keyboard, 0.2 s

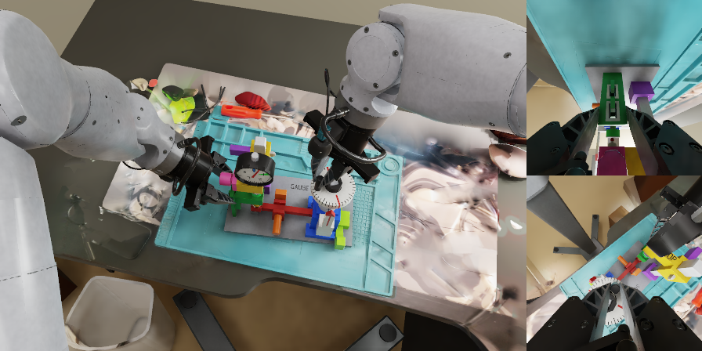R 93 604 319, -28 94 -20, -60 -1 80, 12. L -52 700 346, 63 77 -8, 13 0 99, 36. Camera 790, 0 88 48, 100 0 0

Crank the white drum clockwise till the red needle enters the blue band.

R> d1 f1 w4 x12 L> x36
